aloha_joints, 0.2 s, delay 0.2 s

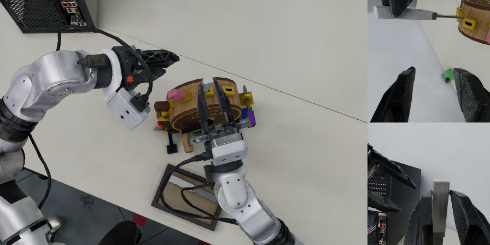R joints -55 -35 32 -26 50 11 -25, 348 17 347, 72 55 43, 59 -81 6, 16. L joints -97 73 -51 16 -12 -26 -61, 364 97 336, 60 -63 -50, -27 44 -86, 40. Camera 105 -38 942, 28 11 -95, 37 -93 0
[-1.697, 1.277, -0.891, 0.279, -0.217, -0.450, -1.069, 0.49, -0.958, -0.614, 0.551, -0.446, 0.873, 0.188, -0.433, 0.19]

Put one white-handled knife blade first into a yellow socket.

[-1.697, 1.277, -0.891, 0.279, -0.217, -0.451, -1.069, 0.50, -0.899, -0.462, 0.603, -0.254, 0.632, -0.075, -0.429, 0.00]
